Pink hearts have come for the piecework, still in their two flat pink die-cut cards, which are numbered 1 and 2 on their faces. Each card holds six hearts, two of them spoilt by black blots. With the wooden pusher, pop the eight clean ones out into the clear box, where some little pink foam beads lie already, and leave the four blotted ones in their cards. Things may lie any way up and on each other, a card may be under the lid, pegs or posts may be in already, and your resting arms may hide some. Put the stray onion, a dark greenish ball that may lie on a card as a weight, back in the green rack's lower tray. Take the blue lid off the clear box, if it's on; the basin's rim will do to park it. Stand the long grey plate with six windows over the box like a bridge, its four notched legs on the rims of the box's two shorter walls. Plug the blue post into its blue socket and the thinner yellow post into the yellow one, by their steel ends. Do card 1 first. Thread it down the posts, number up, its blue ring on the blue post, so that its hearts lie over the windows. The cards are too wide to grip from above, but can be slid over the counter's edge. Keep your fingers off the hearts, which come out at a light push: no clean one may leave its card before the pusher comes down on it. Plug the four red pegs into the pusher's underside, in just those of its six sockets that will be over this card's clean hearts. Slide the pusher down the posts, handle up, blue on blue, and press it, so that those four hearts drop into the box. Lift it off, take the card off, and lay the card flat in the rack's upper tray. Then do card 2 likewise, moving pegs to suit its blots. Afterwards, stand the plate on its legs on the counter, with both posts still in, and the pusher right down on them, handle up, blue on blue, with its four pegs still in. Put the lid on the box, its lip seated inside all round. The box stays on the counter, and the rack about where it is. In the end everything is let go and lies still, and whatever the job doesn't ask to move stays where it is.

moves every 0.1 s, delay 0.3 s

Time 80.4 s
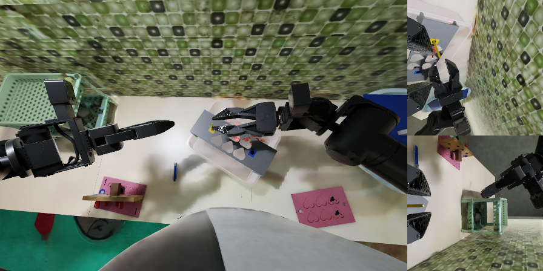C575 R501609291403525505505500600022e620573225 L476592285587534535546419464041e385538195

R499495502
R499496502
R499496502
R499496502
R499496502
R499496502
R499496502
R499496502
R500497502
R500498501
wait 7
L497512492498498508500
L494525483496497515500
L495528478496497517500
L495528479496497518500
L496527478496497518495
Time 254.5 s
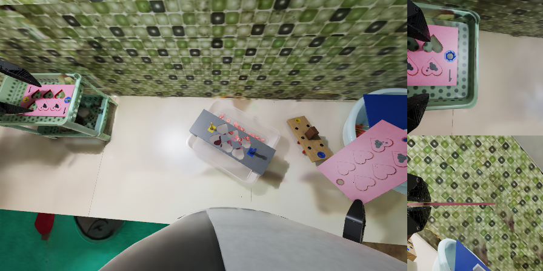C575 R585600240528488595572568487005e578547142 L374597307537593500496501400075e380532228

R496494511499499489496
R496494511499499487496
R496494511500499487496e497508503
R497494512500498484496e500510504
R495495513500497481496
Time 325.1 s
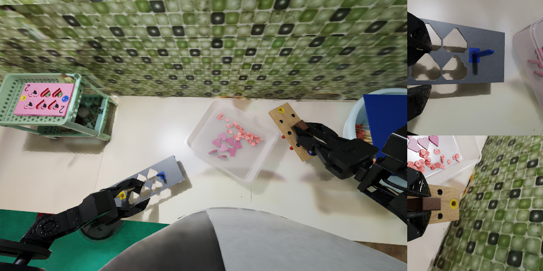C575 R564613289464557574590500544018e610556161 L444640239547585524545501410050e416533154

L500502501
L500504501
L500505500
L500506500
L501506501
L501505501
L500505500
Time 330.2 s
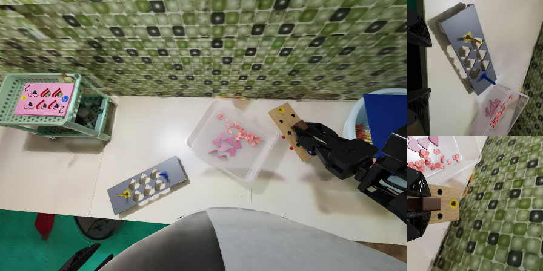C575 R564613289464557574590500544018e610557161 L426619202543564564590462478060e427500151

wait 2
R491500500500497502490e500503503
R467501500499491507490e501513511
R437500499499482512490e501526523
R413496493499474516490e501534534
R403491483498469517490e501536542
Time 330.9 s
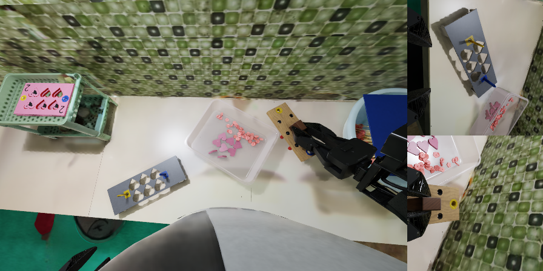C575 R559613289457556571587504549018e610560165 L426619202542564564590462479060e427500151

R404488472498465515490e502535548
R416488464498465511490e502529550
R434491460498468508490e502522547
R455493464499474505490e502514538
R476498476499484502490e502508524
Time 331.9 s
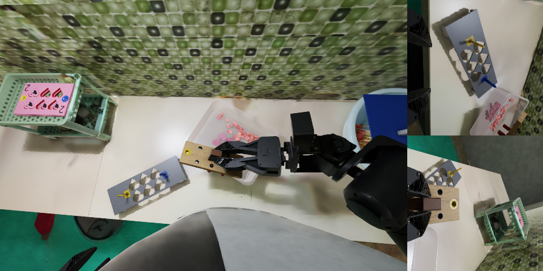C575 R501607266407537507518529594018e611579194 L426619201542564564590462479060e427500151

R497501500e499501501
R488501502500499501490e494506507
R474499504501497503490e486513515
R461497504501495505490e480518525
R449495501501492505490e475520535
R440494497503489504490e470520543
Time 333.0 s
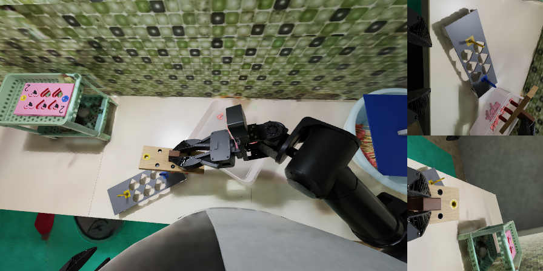C575 R465605263405530487494524597018e592589219 L426619201542564564590462479060e427500151

R460518468514481492490e467487552
R472524473514483491490e471484545
R482525480513486491490e475484536
R490521487511490492490e481487526
R495514493506494495490e489492515
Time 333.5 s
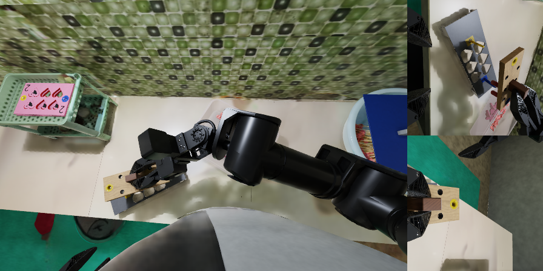C575 R441612247418545464463507593018e576587244 L426619201542564564590462479060e427500151

R498505499503498499490e496496506
hold
hold
hold
hold
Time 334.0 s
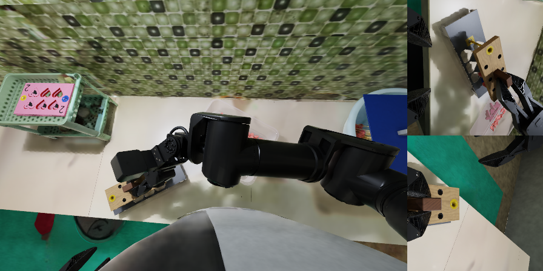C575 R439618243425554462455500589018e570583253 L426619201542564564590462479060e427500151

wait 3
R500501500
R500503500
R500504500
R501505501
R501504500
R501505500
R500505500
R501505500e501497504
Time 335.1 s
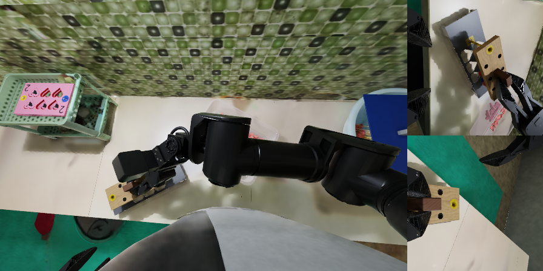C575 R439618243425554462455499589018e570583253 L426619201542564564590462479060e427500151

R501505499e502497505
R501504501
R501504501
R500504500
R500505500
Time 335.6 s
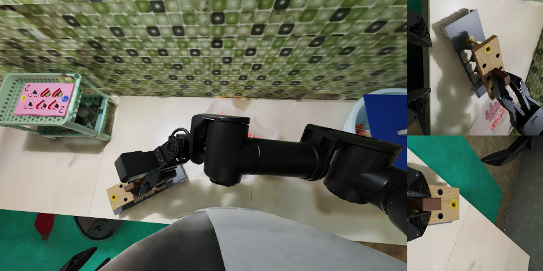C575 R439620243425554462455499589018e571583253 L426619201542564564590462479060e427500151

R500505500
R500504500
R500504500
R500505500
R501505499
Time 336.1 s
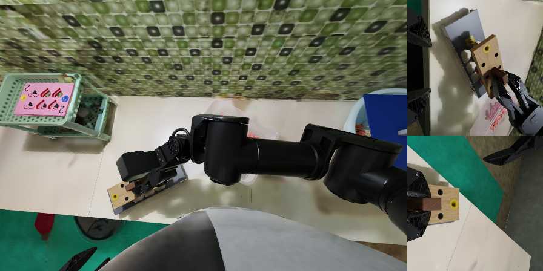C575 R439621243425554462455499589018e571582254 L426619201542564564590462479060e427500151

R501504499e501498504
R500504500e501497504
R501505501
R501505500
R500503500
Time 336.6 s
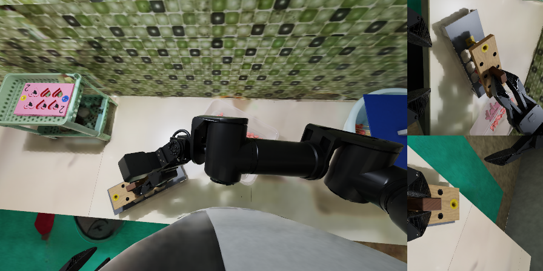C575 R439622243425554462455499589018e571582254 L426619201542564564590462479060e427500151

R500502500
hold
hold
hold
hold
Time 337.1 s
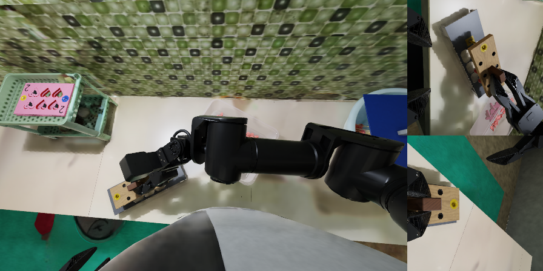C575 R439623243425554462455499589018e571582254 L426619201542564564590462479060e427500151

R500503500
R500504500
R500503500
R500503500
R500503500
R500503499
R500503499
R500503500
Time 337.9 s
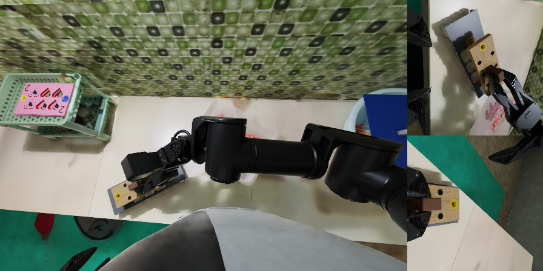C575 R439625244425554462455500589018e571582254 L426619201542564564590462479060e427500151

R500503500
R500503500
R500504499
R500504500
R500503500
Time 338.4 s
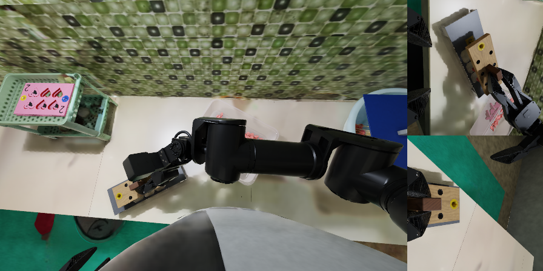C575 R439626244425554462455500589018e571582254 L426619201542564564590462479060e427500151

R500503500
R500503499e501497504
R500503499e501497504
R501504501
R500504501
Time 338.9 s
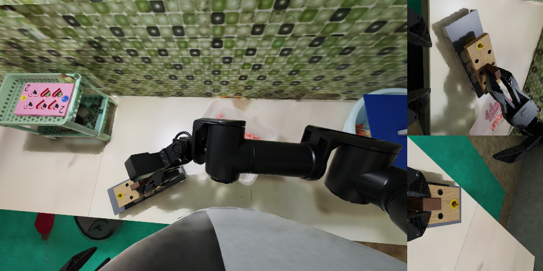C575 R439628243425554462455500589018e571583253 L426619201542564564590462479060e427500151

R500504501
R500503500
R500502500
R500503499
R500503500
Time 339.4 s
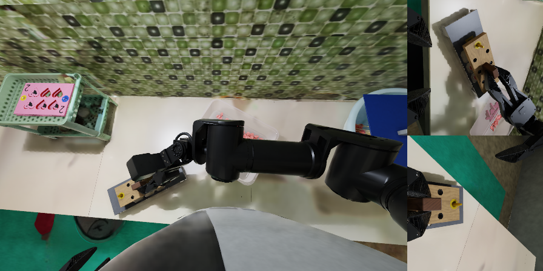C575 R439630244425554462455500589018e571582254 L426619201542564564590462479060e427500151

R500503499
R500503500
R500503499
R500503500
R499503500
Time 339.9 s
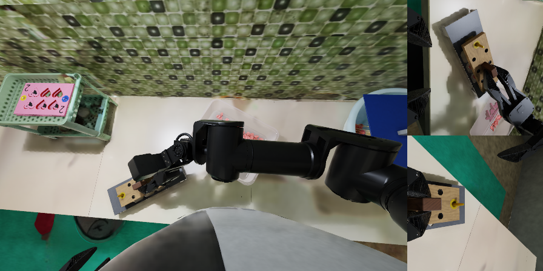C575 R439631244425554462455500589018e571582254 L426619201542564564590462479060e427500151

R499503500
R500503499
R500503499
R500503499
R500503499
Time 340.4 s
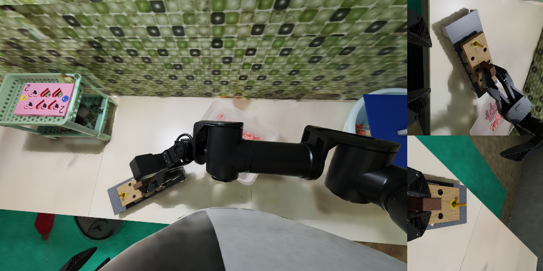C575 R439632244425554462455499589018e571583253 L426619201542564564590462479060e427500151

R500503499
R500503500
R499503500
R499502499
R499502499
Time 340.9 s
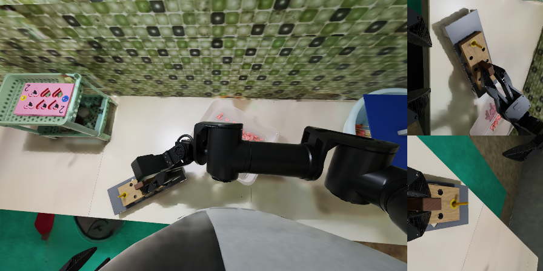C575 R439634244425554462455500589018e571583253 L426619201542564564590462479060e427500151

R500502499
R500503499
R500503499
R501504500
R500500500
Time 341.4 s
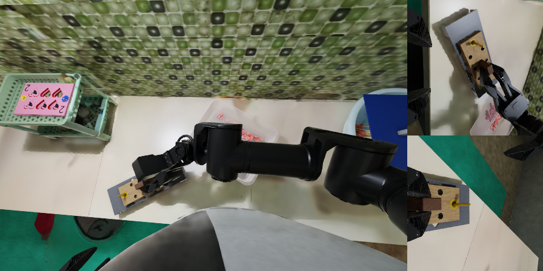C575 R439635244425554462455499589018e570583253 L426619201542564564590462479060e427500151

hold
hold
hold
hold
R500500500500500500519
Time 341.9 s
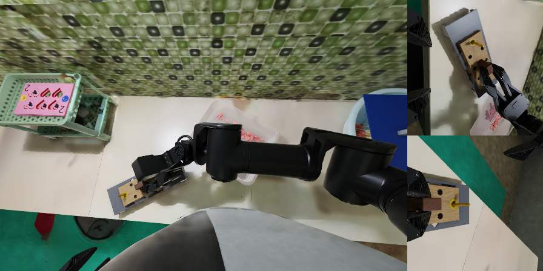C575 R438635243425554462455499589018e570583253 L426619201542564564590462479060e427500151

R500500500500500501519
R500500500500500501516
R501502501500500500507
R501503501
R501502501
hold
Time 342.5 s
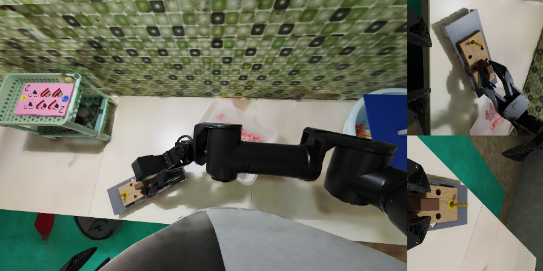C575 R438634243424553462455499589035e571583253 L426619201542564564590462479060e427500151

hold
R505487502
R508473503
R508463506
R508462506
R505477505
R500491502
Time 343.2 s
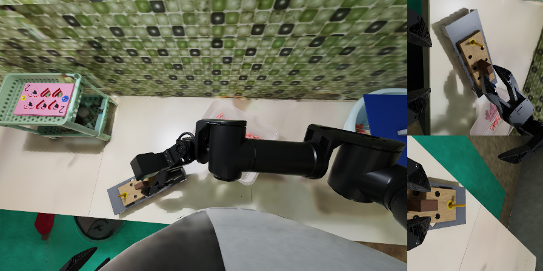C575 R441627244425554462455500589036e573582254 L426619201542564564590462479060e427500151

hold
hold
R504499503499501500500e503500499
R513497513495502502500e513502495
R526495528491504504500e526503490
R543496544489506505500e537502484
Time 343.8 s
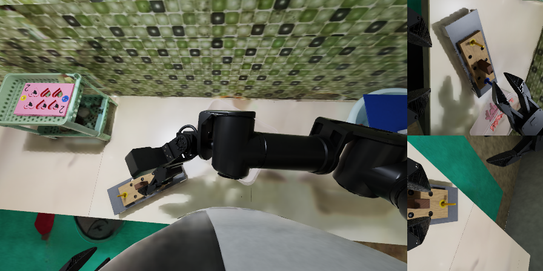C575 R442621246424553462455499589036e578580255 L426619201542564564590462479060e427500151

R562494555489508507500e547500478
R582493562491509508500e556496472
R603493563495509508500e560489468
R619491558500509506500e561482465
R631488547504507503500e559474463
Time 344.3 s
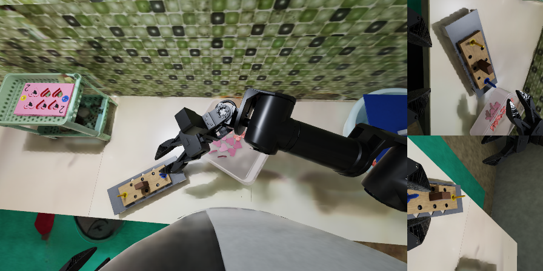C575 R468616266416536460461510591036e595579247 L426619201542564564590462479060e427500151

R636482533508504501500e555468464
R633479521511502497500e549462467
R623476510513500493500e542459471
R606473502513498491500e534460476
R586474497512496491500e525464482
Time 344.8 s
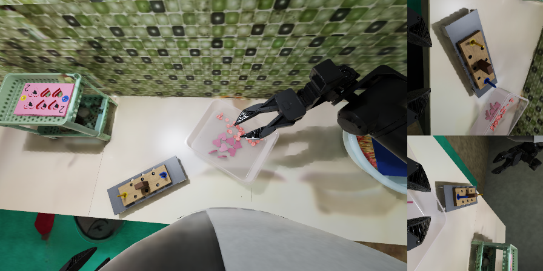C575 R533607286412534468466500594036e623567231 L426619201542564564590462479060e427500151

R562479496509496493500e517472488
R536488497505498495500e510483493
R514496499e504493496
R503499500
hold
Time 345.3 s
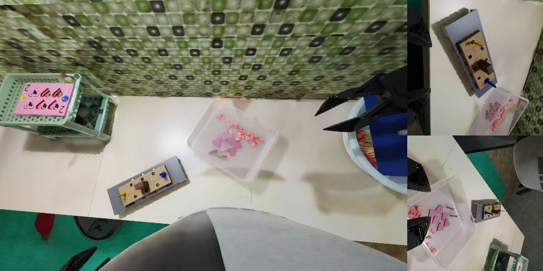C575 R572596285419551471459487590036e636551223 L426619201542564564590462479060e427500151

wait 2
R511505504501503497500e501498498
R541517515503509490500e503495494
R581529524504516481500e505492491
R617534523503522474500e506488488
R640530510501524470500e507485487
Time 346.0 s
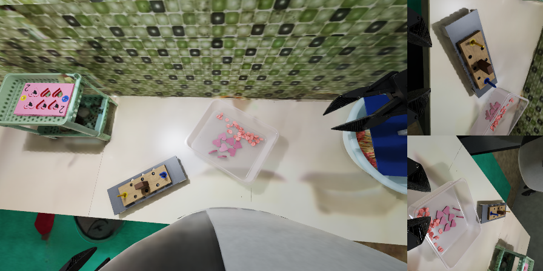C575 R580599287422557476463488592036e637549221 L426619201542564564590462479060e427500151

R645521492499524470500e507484487
R632510477497522474500e506485488
R604502471496518480500e504488492
R564499478497511488500e503492495
R525499491499504495500e501496499
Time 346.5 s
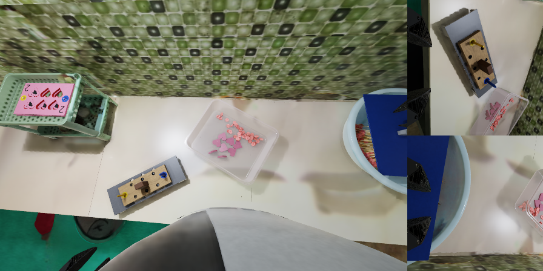C575 R646613289456590501497497600036e640543216 L426619201542564564590462479060e427500151

R505500498
hold
hold
hold
hold
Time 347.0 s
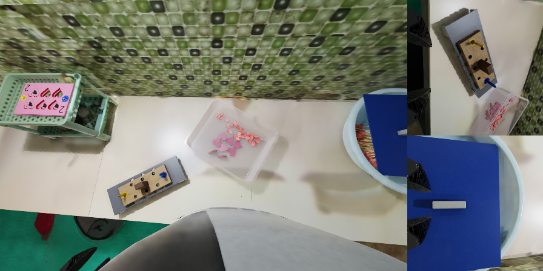C575 R662613283466594502506500600036e641541214 L426619201542564564590462479060e427500151

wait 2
R496503500
R492506501501500501500
R489508500
R490508499501500501500e503489492
R491507499e504486493
R494508495499500499500
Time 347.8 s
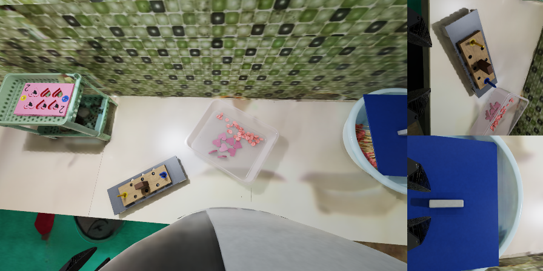C575 R660614284465594503506499600036e641540212 L426619201542564564590462479060e427500151

R493507497
R495505499
R496506500
R496507500e501495501
R496506500e501494501
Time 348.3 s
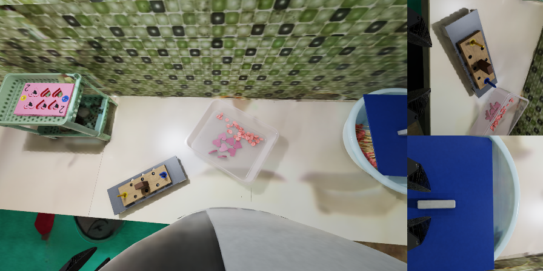C575 R657617284466594505507497600036e641538210 L426619201542564564590462479060e427500151

R498505497500499501500
R497505498
R498505499
R498504500
R498504500
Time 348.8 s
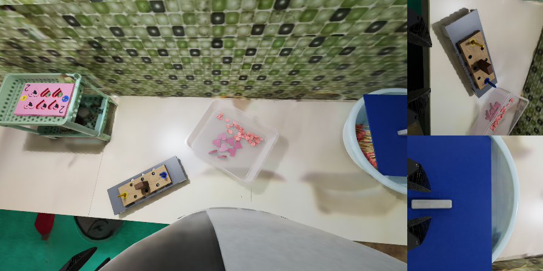C575 R655619284465593505506497600036e642537210 L426619201542564564590462479060e427500151

R498504500
R498504500
R498504499
R497504500
R497504500
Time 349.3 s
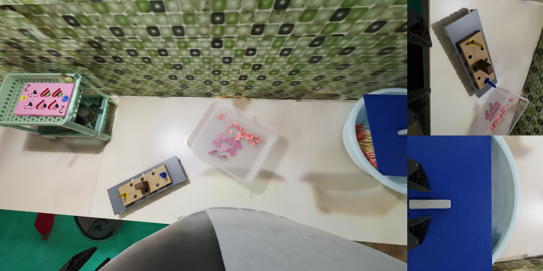C575 R655621284465593505506497600036e642538210 L426619201542564564590462479060e427500151

R497503499
R498503500
R498504500
R498504500
R499503499
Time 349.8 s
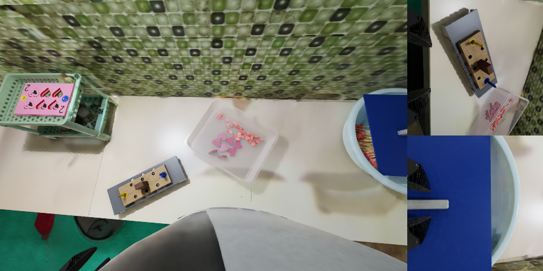C575 R654622284465593505506497600036e641538210 L426619201542564564590462479060e427500151

R499501499500500500464
R499501499500500500464
R499501500500500500475
R499501500500501500487
R499501500500501500487
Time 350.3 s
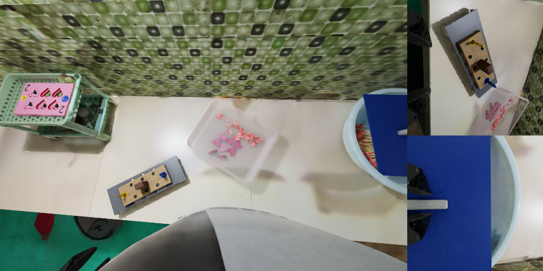C575 R653623284465594505506497600014e641538210 L426619201542564564590462479060e427500151

R500501500500500500487
hold
hold
hold
hold
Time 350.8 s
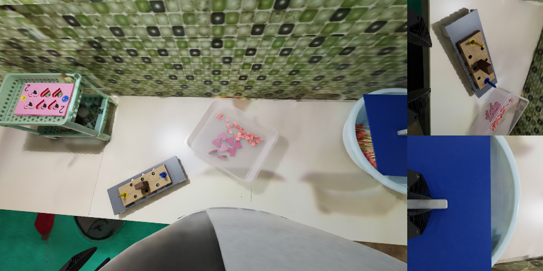C575 R653623284465594505506497600014e641538209 L426619201542564564590462479060e427500151

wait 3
R500482499
R500464499500499501490
R499452502501492500490
R500452502501487499490
R500471503501492500490
R502490503e502491504
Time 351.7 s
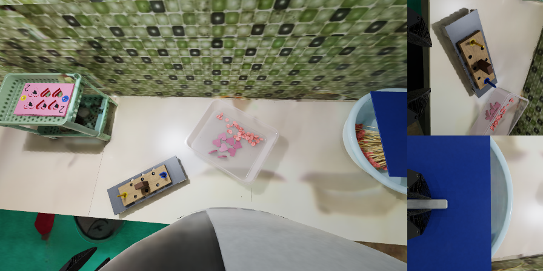C575 R653612283465593503502498600014e642536208 L426619201542564564590462479060e427500151

Re501495501
hold
hold
R500498501
R500498501
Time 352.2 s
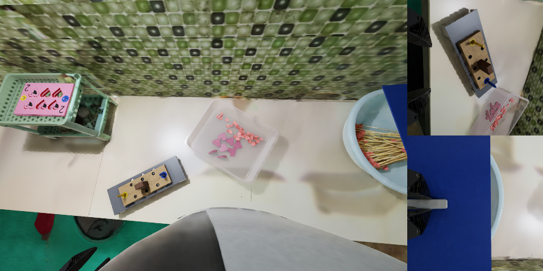C575 R653605284464593501495497600014e643532209 L426619201542564564590462479060e427500151

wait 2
R496500501500499500490e500501500
R484504501499496501490e499504500
R468508500498492503490e499508501
R452512499498488505490e498512503
R439512500497484507490e497516505
